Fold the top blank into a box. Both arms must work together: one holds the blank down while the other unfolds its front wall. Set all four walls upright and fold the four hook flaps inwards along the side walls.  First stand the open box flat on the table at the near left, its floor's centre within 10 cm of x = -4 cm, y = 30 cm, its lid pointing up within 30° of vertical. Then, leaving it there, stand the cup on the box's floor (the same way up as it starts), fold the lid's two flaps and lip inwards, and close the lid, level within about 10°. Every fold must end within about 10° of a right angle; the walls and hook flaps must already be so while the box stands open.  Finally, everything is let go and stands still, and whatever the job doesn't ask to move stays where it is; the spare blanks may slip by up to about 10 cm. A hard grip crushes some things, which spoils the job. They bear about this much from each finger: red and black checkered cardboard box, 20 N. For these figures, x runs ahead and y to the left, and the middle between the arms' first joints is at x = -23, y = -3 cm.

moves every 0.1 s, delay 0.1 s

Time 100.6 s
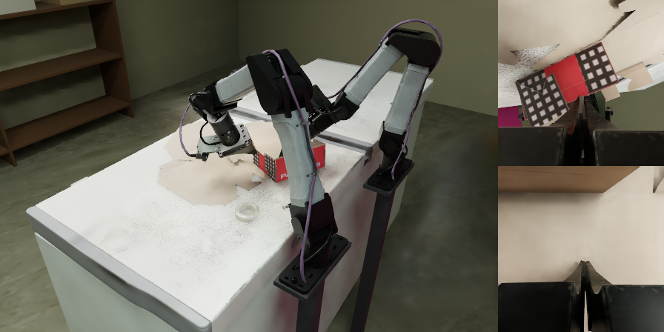C532 R523663526422562495463461584000 L502651513532587537478469593000

R506506499499501497500 L509497489468507477500
R506506499499501497500 L514497483474505482500
R505505499499501497500 L518496477481503487500
R505505499499501497500 L524496477485502491500
R505505499499501497500 L522498487490501494500
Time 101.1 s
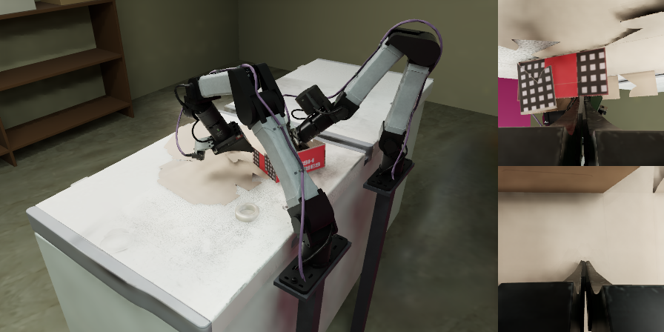C532 R523663526422562495463461584000 L501652516548586514481495598000

R506506499499501497500 L521500492493500496500
R505505499499501497500 L519501492494499497500
R505505499499500497500 L516500487494498497500
R505505499499501497500 L512496485496498498500
R505505499499501497500 L508492485498498500500
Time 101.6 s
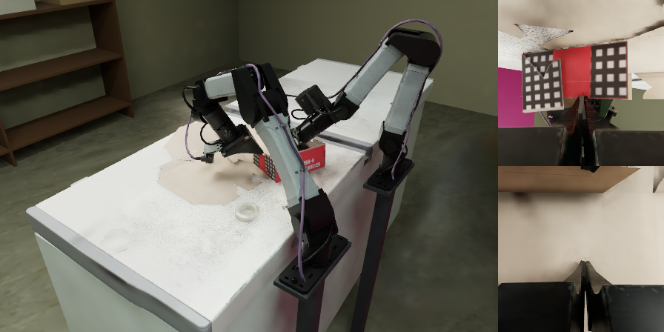C532 R523663526422562495463461585000 L508653514553584507484502599000

R505505499499500497500 L506490485498498501500
R505505499499500497500 L505488487499498502500
R505505499499500497500 L504486488499498502500
R505505499499500497500 L503487490499498502500
R505505499499500497500 L502490491499498502500
